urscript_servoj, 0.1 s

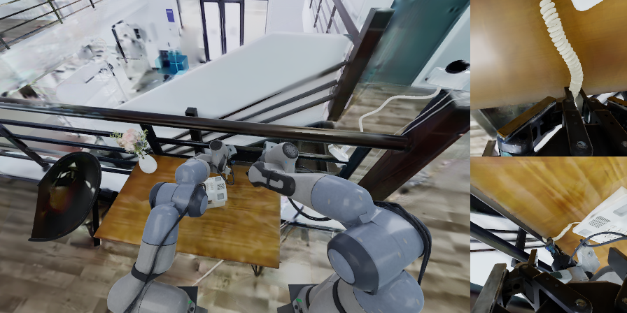R joints 36 -1 -14 -134 25 160 -39, 566 -73 260, 38 32 -87, -64 77 0, 88. L joints -12 56 -5 -78 2 155 5, 782 79 19, 32 -13 -94, 36 93 -1, 11. Camera -54 20 1126, 63 1 -77, -1 -100 -2
servoj([0.6305, -0.0253, -0.2422, -2.3371, 0.4408, 2.7882, -0.6879]) # right
rq_move(0) # right
servoj([-0.2167, 0.9776, -0.0815, -1.3651, 0.0417, 2.7068, 0.0883]) # left
rq_move(222) # left

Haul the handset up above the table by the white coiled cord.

servoj([-0.1641, 0.8767, -0.1418, -1.5389, 0.0362, 2.8161, 0.1733]) # left
rq_move(255) # left
